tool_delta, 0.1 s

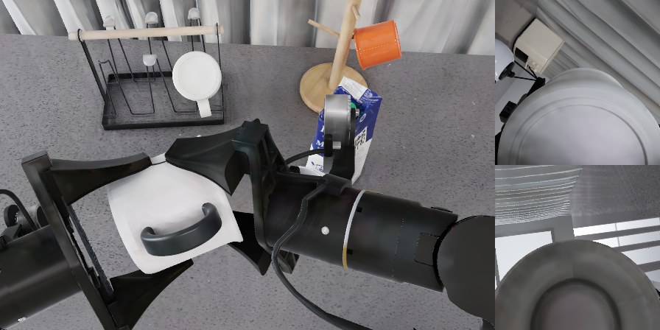R -37 336 189, -88 27 39, 21 96 -18, 87. L -74 339 166, 86 6 50, -29 -77 58, 88. Camera 683, 0 85 53, 100 0 0

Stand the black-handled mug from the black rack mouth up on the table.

R504495498502503498459 L498501499500500501459
